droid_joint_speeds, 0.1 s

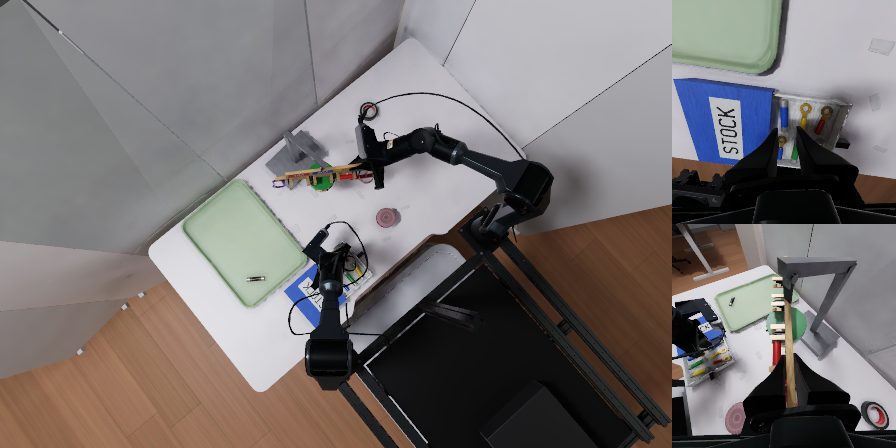R joints 14 93 -67 49 39 -74, 379 -91 232, 39 64 -66, 85 -53 0, 8. L joints -40 99 -50 3 46 -53, 215 136 68, 0 4 -100, 17 -98 -4, 22. Camera 179 144 1284, 10 -9 -99, -65 -76 0

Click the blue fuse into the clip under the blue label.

[0.00, 0.00, 0.00, 0.00, 0.00, 0.00, 1.00, 0.05, -0.02, 0.02, -0.04, -0.02, 0.03, 0.79]
